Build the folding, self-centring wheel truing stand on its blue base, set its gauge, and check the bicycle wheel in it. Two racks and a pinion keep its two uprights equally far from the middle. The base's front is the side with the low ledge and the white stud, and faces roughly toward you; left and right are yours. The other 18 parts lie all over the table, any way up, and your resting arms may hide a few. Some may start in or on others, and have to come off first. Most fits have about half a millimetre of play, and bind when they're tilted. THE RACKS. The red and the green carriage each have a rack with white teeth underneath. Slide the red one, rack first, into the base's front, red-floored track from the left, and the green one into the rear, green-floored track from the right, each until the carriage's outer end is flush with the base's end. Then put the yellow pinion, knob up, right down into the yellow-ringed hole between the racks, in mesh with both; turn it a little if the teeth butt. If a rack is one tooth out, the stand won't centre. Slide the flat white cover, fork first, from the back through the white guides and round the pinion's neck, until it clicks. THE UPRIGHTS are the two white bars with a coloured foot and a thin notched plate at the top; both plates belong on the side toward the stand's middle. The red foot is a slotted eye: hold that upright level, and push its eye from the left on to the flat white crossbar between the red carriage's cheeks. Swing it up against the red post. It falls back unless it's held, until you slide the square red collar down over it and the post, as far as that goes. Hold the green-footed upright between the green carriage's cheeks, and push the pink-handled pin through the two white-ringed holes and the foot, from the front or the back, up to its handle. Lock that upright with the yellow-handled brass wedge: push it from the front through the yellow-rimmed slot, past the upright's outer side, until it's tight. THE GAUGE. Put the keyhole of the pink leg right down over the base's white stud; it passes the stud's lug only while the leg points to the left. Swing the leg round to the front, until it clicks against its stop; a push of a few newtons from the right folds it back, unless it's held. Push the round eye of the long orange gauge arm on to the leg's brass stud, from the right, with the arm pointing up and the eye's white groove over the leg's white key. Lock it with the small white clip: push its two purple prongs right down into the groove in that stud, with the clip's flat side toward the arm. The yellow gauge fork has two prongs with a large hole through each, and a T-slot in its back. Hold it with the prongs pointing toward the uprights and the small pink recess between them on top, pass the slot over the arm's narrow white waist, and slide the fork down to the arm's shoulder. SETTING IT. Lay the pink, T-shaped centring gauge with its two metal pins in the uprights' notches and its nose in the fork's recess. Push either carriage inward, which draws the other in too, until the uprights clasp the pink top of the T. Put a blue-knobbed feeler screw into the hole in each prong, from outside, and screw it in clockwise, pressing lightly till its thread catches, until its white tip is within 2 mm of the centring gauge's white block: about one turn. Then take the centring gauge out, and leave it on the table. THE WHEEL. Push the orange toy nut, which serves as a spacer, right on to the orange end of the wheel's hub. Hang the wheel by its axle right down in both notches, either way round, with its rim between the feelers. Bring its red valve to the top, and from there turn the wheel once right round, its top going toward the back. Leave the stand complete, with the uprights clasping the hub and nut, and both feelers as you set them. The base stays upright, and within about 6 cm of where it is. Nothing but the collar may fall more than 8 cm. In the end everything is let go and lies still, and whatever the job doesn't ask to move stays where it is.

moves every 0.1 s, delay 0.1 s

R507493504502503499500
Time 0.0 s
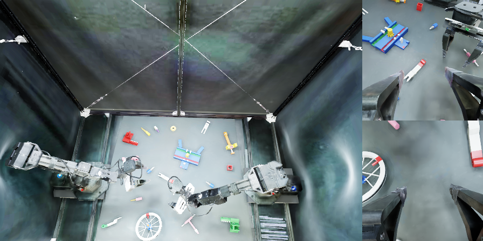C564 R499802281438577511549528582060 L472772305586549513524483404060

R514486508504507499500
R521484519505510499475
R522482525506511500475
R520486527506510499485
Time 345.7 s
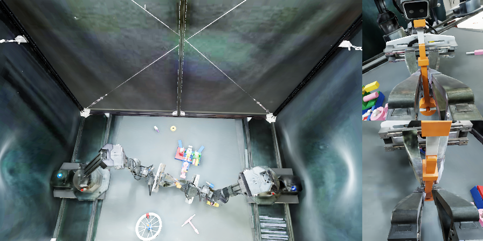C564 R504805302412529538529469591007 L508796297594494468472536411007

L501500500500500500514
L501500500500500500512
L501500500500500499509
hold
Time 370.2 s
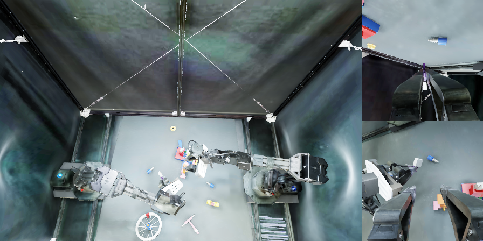C564 R511760315421562498518526595033 L486794304472567568419521445002

R477494504490494492500 L504532484509502501499
R477499503489492491500 L503518489506502500499
R475504503488490490500 L502506493503502499499
R475510503486489490500 L502498497
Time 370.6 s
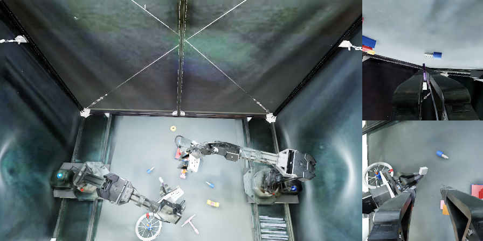C564 R504761315431570482512536592033 L487803300471562573418523448002

R476514503486489490500 L502497498
R478518501485488490500 L502497498
R479521500485488491500 L501497497
R480522499485487492500 L500497497
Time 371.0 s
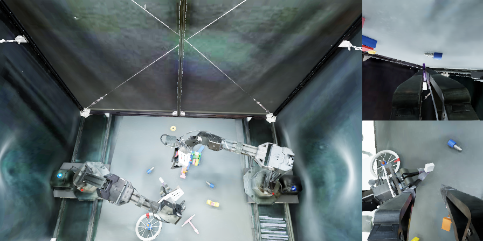C564 R497770315446574460506550586033 L487802300472562574418524449002

R482524498485487492500 L500497498
R483526498485486493500 L500498499
R485525496485487495500
R489514498490491498500
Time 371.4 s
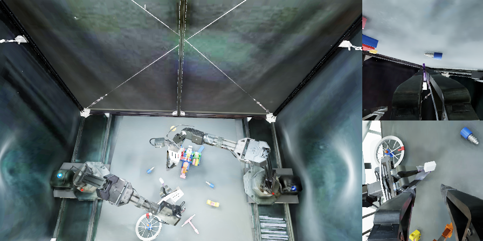C564 R492782314463571440499565576033 L487802299473562574417525449002

R491510498491492499500
R491509498491492500500
R492509497491492500500
R493505499493494501500
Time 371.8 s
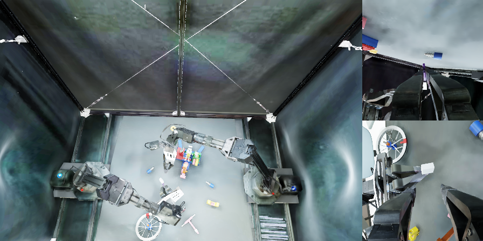C564 R490788312471566431496571570033 L487802299473562574417525449001

R494501498494494502500
R495499498495494502500
R495498498495494502500
R495496498495495503500
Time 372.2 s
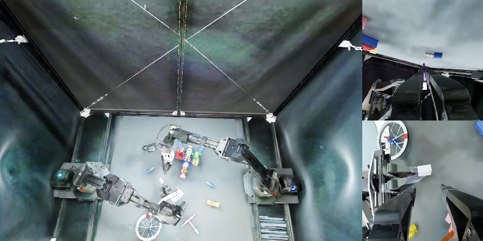C564 R489793311478561424492576564033 L487802299473562574417525449001

R495497497495495503500
R495496497495495503500
R495495497496495503500
R496492498498497503500
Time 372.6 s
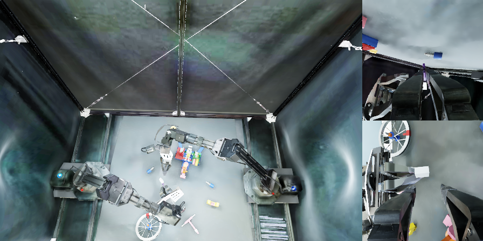C564 R488796311482558420489579560033 L487802299473562574417525449001

R497491498499498503500
R497490499499499504500
R497489498499499504500
R497489499499499503500
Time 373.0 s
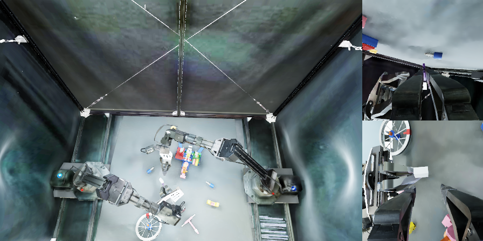C564 R488796310483557420488580559033 L487802299473562574417525449001

R497490499
R497491500
R498494499
R499496499
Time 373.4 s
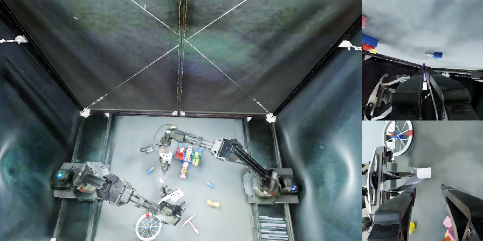C564 R488794310482556419487580559033 L487802299473562574417525449001

R499496500
R500497500
R499497500
hold
R500498499
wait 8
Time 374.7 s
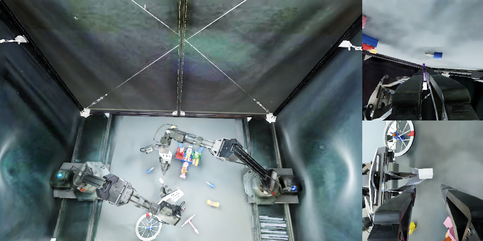C564 R488793310482556419486580559033 L487802299473562574417525449001

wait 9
R499503496500498500500
R498505492500497500500
R496508488501496500500
R495512486501495500500
R497512491501496500500
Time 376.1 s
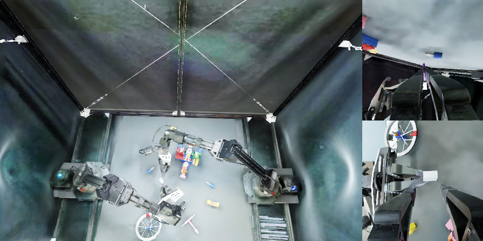C564 R486793307484557419483579559033 L487802299473562574417525449001

R499512495
R499512498
R499513497
R499513495
